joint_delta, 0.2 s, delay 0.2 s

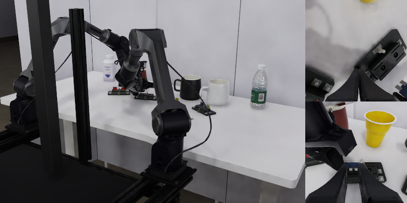R joints 55 125 -73 62 -39 -44, 398 84 59, 85 31 -41, 35 -94 1, 16. L joints -14 124 -94 -21 59 12, 427 132 19, 3 -34 -94, -30 -90 31, 0. Camera -826 -796 500, 79 53 -32, 56 -83 0

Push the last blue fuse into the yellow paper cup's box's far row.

R495541464466468541484 L495486493497503501500
